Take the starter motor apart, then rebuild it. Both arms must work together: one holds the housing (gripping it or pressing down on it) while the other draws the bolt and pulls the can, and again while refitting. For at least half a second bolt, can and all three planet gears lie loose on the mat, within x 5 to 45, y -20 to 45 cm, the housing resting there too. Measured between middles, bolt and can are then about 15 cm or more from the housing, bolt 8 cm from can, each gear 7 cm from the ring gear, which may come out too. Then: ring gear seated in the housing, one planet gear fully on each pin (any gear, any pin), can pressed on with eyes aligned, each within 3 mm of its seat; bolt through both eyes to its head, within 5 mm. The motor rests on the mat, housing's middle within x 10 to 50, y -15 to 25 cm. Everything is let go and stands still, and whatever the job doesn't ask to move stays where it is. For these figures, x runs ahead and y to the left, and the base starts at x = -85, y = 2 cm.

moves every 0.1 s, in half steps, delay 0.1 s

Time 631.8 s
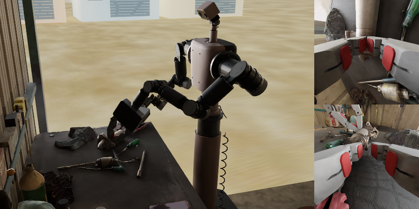C520 R447704700459522411409499542028e536658822 L438697659450582528572558461011e540629601 E500536

hold
hold
hold
hold
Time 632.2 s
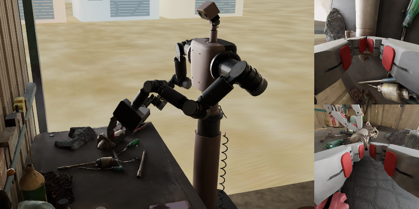C520 R447704700459522411409499542022e536658822 L438697659450582528572558461011e540629601 E500536

R502498501500502500505
hold
hold
hold
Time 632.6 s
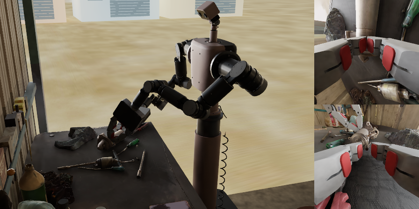C520 R447704700459522412409499542030e536658822 L438697659450582528572558461011e540629601 E500536

hold
hold
hold
hold
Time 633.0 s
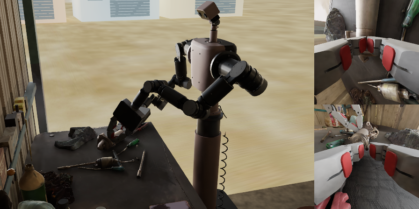C520 R447704700459522412409499542023e536658822 L438697659450582528572558461011e540629601 E500536

hold
hold
hold
hold
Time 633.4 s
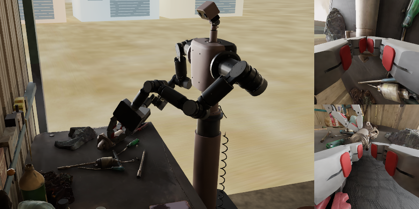C520 R447704700459522412409499542029e536658822 L438697659450582528572558461011e540629601 E500536

hold
hold
hold
hold
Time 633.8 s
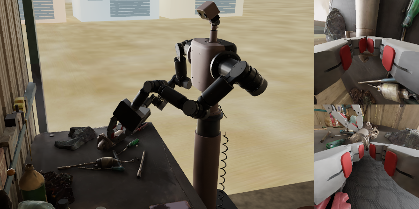C520 R447704700459522412409499542023e536658822 L438697659450582528572558461011e540629601 E500536

hold
hold
hold
hold
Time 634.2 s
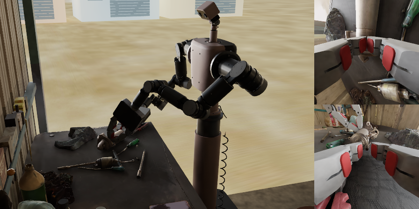C520 R447704700459522412409499542029e536658822 L438697659450582528572558461011e540629601 E500536

hold
hold
hold
R499500502500500500505
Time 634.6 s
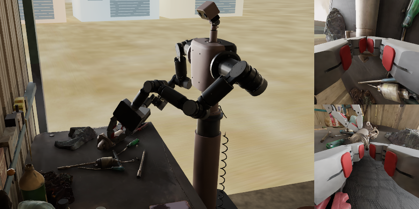C520 R447704700459522412409499542024e536658822 L438697659450582528572558461011e540629601 E500536

hold
hold
hold
hold
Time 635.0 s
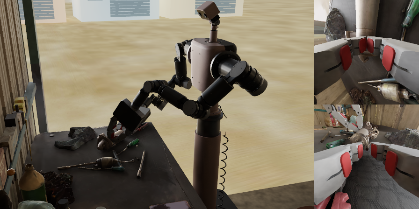C520 R447704700459522412409499542027e536658822 L438697659450582528572558461011e540629601 E500536

hold
hold
hold
R499500502500500500505
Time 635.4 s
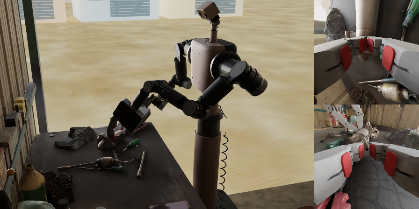C520 R447704700459522412409499542024e536658822 L438697659450582528572558461011e540629601 E500536

hold
hold
hold
hold
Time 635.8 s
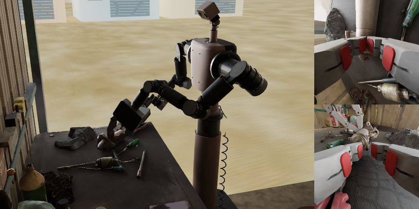C520 R447704700459522412409499542027e536658822 L438697659450582528572558461011e540629601 E500536

hold
hold
hold
R499500502500500500505
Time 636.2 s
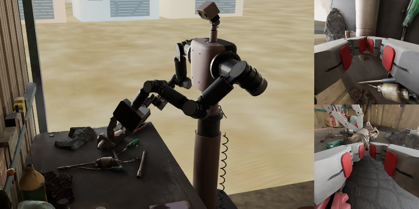C520 R447704700459522412409499542023e536658822 L438697659450582528572558461011e540629601 E500536

hold
hold
hold
hold
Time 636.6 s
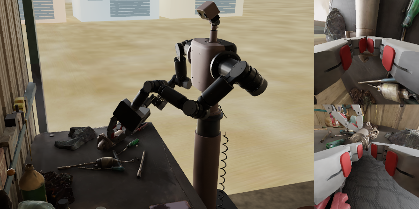C520 R447704700459522412409499542029e536658822 L438697659450582528572558461011e540629601 E500536

hold
hold
hold
hold
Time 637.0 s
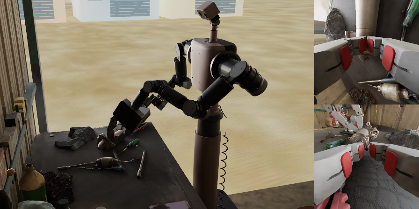C520 R447704700459522411409499542023e536658822 L438697659450582528572558461011e540629601 E500536

R500498500505502497500
R499496498510504494500
R499492496512504495500
R501494496512504495500
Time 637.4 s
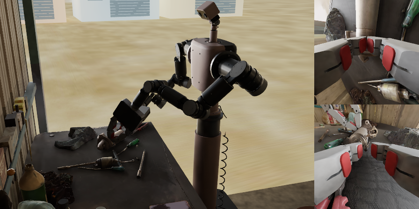C520 R446703699457527414410500544029e535656824 L438697659450582528572558461011e540629601 E500536

R501492496512504495495
R501494498512504493500
R498494499507502498500
hold
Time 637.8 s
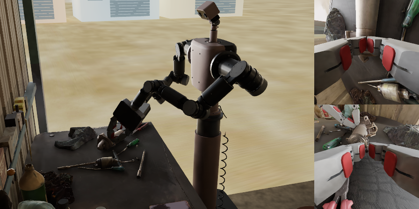C520 R446703699456536418412500547020e530653828 L438697659450582528572558461011e540629601 E500536

hold
hold
hold
R501500502500500500496
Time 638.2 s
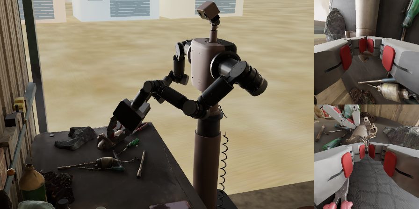C520 R446702699456536418412500547019e530653829 L438697659450582528572558461011e540629601 E500536

hold
R499500502500500500506
hold
hold
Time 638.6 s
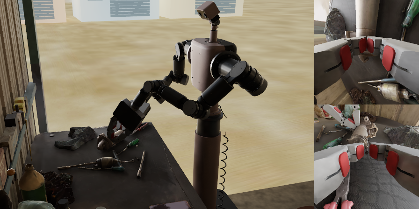C520 R446702699457536418412500547014e530653829 L438697659450582528572558461011e540629601 E500536

hold
hold
R500500500500500500496
hold
R501500502500500500508
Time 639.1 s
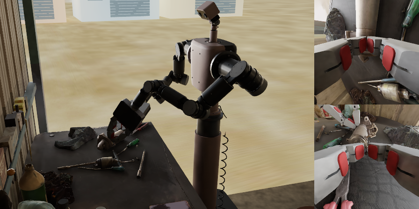C520 R446702699457536418411500547008e530653829 L438697659450582528572558461011e540629601 E500536

hold
hold
hold
R500500500
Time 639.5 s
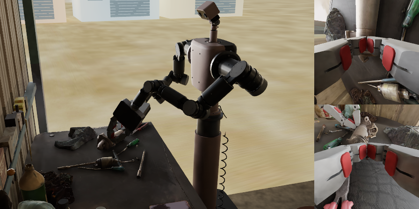C520 R446702698457536418411500546008e529653829 L438697659450582528572558461011e540629601 E500536

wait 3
R500500500500500500511
R500498500500500500511
R501498502500500500510
R501498504500500500511
R502502509496500501500
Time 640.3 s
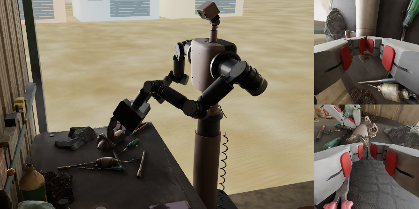C520 R446702698457537418411499546023e530653829 L438697659450582528572558461011e540629601 E500536

R505504512493498504500
R507506512491498504500
R505506514491498504500
R505508514491498504500
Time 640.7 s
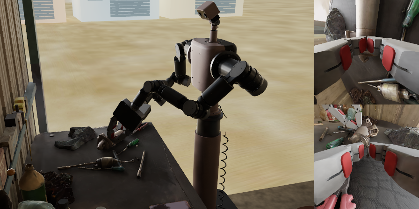C520 R448703700458530415410499544023e534655827 L438697659450582528572558461011e540629601 E500536

R505506514491498504500
R502504509
hold
hold
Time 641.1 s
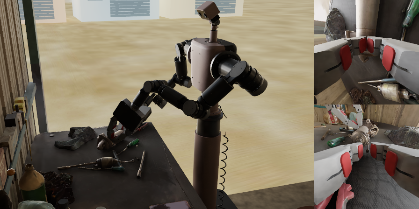C520 R449705702458526413410500543026e537657825 L438697659450582528572558461011e540629601 E500536

hold
hold
R499498502
R499498504500500500494
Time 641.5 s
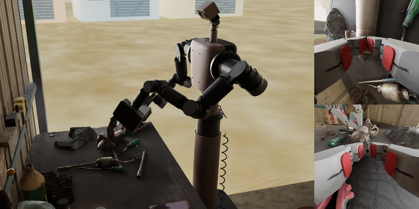C520 R449704702458526413410500543023e537657825 L438697659450582528572558461011e540629601 E500536

R499498504500500500494
R499498504
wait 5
R500500500500500500507
R499500502500500500507
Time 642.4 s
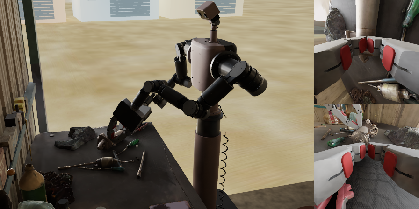C520 R449704702459526413410499543020e537656826 L438697659450582528572558461011e540629601 E500536

hold
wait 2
R498500499
R499498498
R499498498
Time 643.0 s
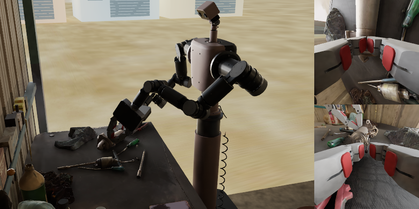C520 R448704703459525413410499543022e537656825 L438697659450582528572558461011e540629601 E500536

R496500499
R498500499500502500496
hold
hold
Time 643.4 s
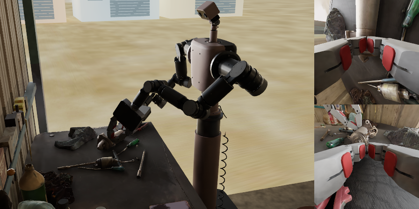C520 R448704702458525413410499543017e537657825 L438697659450582528572558461011e540629601 E500536

hold
hold
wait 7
R499500502500500500496
hold
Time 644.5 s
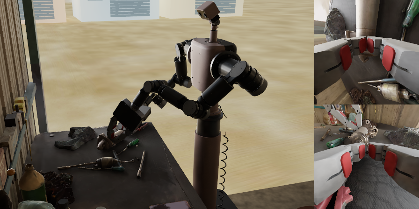C520 R448704702458525413410500543017e537657825 L438697659450582528572558461011e540629601 E500536

R499498502500500500507
hold
hold
hold
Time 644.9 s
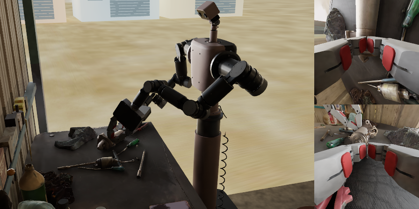C520 R448704702458525413410500543013e537657825 L438697659450582528572558461011e540629601 E500536

R500500500
hold
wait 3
R504498507
R507496514
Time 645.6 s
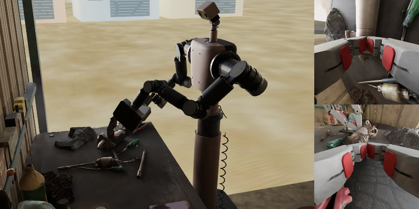C520 R448704702458525413410499543012e537657825 L438697659450582528572558461011e540629601 E500536

R510500515
R512502518
R510504515
R509506513
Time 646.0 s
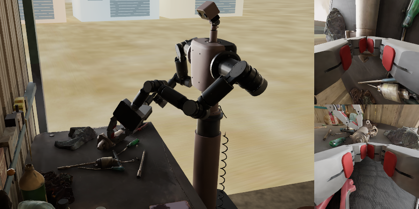C520 R450704705458525413410500543012e539656827 L438697659450582528572558461011e540629601 E500536

R504508507
R499512502
R499508498
R495502495
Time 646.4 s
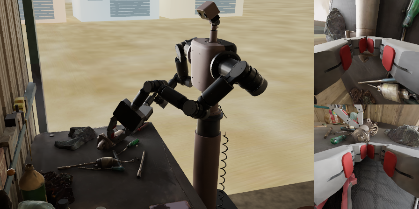C520 R451705706458525413410500543012e540656827 L438697659450582528572558461011e540629601 E500536

hold
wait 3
R500500500
R499500496
R495498495
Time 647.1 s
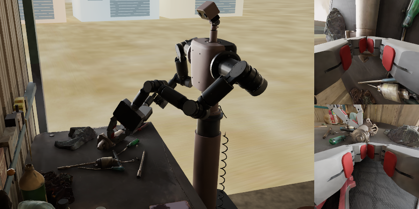C520 R450705705458525413410500543012e540656826 L438697659450582528572558461011e540629601 E500536

R495498495
R497500495
R497500495
R497498495
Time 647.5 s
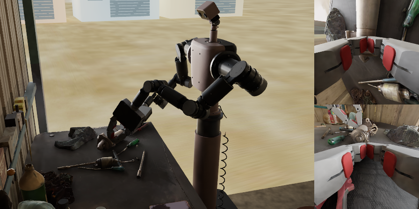C520 R449706704458525413410500544012e539657826 L437697660449582528571558461011e540629601 E500536

R497500495
hold
R500498500
R501498502500500500505
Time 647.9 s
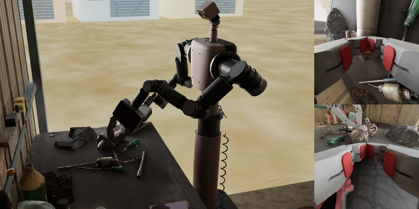C520 R449706704457525413410500544011e539657825 L437697660449582528571558460010e540629602 E500536

R503500503500500500505
R501498502500500500507
R500498500500500500505
R500498500500500500507
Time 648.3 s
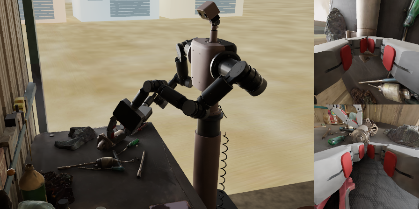C520 R450706704458525413410500544019e540657826 L437697660449581528571558461010e540629601 E500536

hold
hold
hold
hold
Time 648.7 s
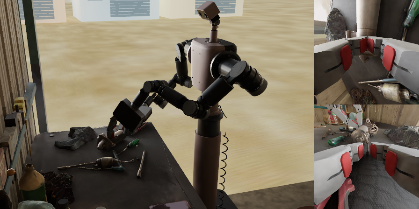C520 R449705704458525413410500543024e539657825 L437697660449581528571558461011e540629601 E500536

hold
hold
hold
hold
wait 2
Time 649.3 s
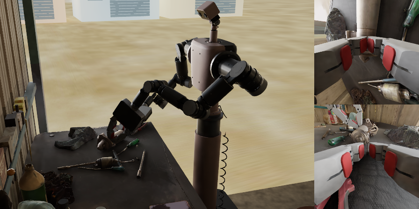C520 R449705704458525413410500543022e539657825 L437697660449581528571558461011e540629601 E500536

hold
R499500498
R497500497
R497500497
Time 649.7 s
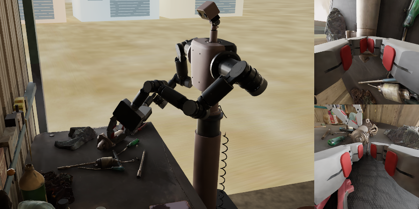C520 R449705704458525413410500543026e539657825 L437697660449581528571558461011e540629601 E500536

R497500495
R497500497500500500491
R498500499500500500492
hold
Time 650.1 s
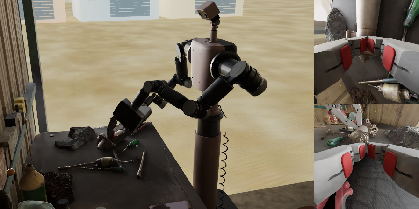C520 R448705703458525413410499543016e538657825 L437697660449581528571558461011e540629601 E500536

hold
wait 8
R500494500
R500490500
R502492501
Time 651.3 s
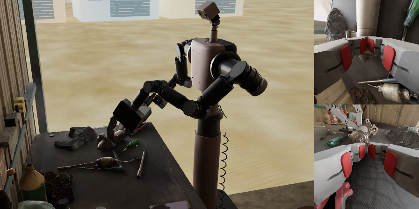C520 R448705703458525413410499543016e538657825 L437697660449581528571558461011e540629601 E500536

R502492501
R500492500
R499492498
R497496495
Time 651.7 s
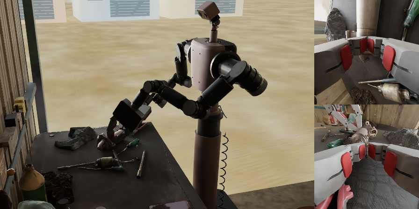C520 R448703703458525413410499543016e538656826 L437697660449581528571558461011e540629601 E500536

R496498493
R496498493
R496498493
R499498496
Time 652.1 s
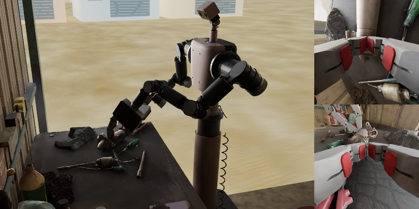C520 R448702701458525413410499543016e537656825 L437697660449581528571558461011e540629601 E500536

hold
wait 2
R500500500500500500510
R500500500500500500510
hold
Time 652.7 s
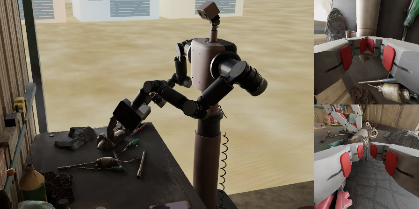C520 R447702701458525413410499543023e537656825 L437697660449581528571558461011e540629601 E500536

hold
hold
hold
R499504502
R501508502
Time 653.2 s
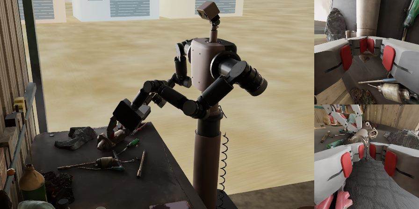C520 R447702701458525413410499543023e537656825 L437697660449581528571558461011e540629601 E500536

R501510502
R501510502
R501510502
R499508502
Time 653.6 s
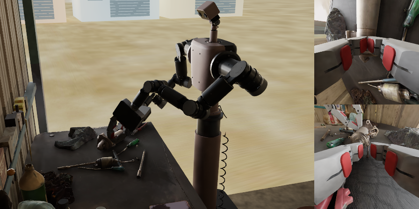C520 R448704701458525413410499543026e537657824 L437697660449581528571558461011e540629601 E500536

R499506502
R499504502
hold
hold
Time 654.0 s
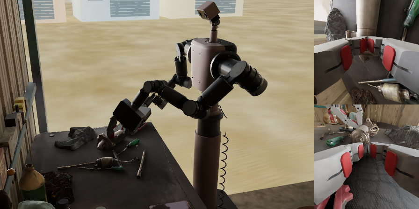C520 R448706701458525413410500543024e537657824 L437697660449581528571558461011e540629601 E500536

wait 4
R501500502
R501498502
R501496504
R503498505
